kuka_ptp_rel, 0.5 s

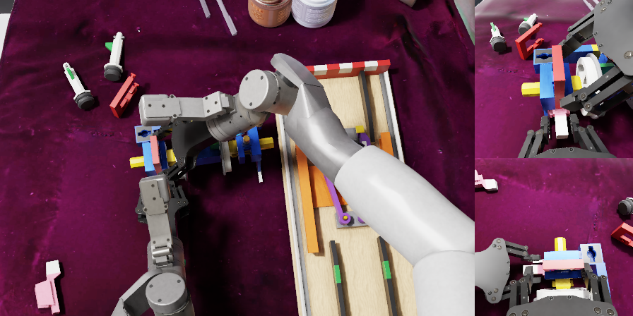R joints 69 2 -89 -41 37 9 57, 461 159 103, -16 69 -71, 98 21 -1, 65. L joints 6 25 42 -110 -41 13 59, 419 164 45, 84 18 -51, 21 -98 1, 29. Camera 126 13 1113, 32 2 -95, 6 -100 0

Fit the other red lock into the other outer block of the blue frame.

R: PTP_REL {A1 -0.50, A2 15.96, A3 0.45, A4 -17.68, A5 -2.03, A6 -6.01, A7 -3.28}
R: GRIP(65.8)
L: PTP_REL {A1 4.39, A2 6.57, A3 -4.94, A4 -13.29, A5 -2.44, A6 7.54, A7 -2.40}
L: GRIP(29.5)
